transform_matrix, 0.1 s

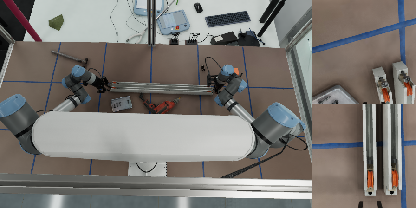R 532 -503 78, 0 0 -100, 100 -2 0, 22. L 521 314 86, 0 -50 -87, 96 -23 14, 24. Camera -187 -30 1598, 36 -1 -93, 1 -100 2
right matrix: 0.020 1.000 0.002 0.532 1.000 -0.020 -0.003 -0.503 -0.003 0.002 -1.000 0.078; gripper: 0.022
left matrix: 0.273 0.962 0.004 0.521 0.833 -0.234 -0.502 0.314 -0.481 0.141 -0.865 0.086; gripper: 0.024

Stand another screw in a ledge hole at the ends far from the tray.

right matrix: 0.018 1.000 0.002 0.532 1.000 -0.018 -0.004 -0.503 -0.004 0.002 -1.000 0.078
left matrix: 0.363 0.932 0.005 0.507 0.829 -0.321 -0.459 0.307 -0.426 0.171 -0.888 0.089
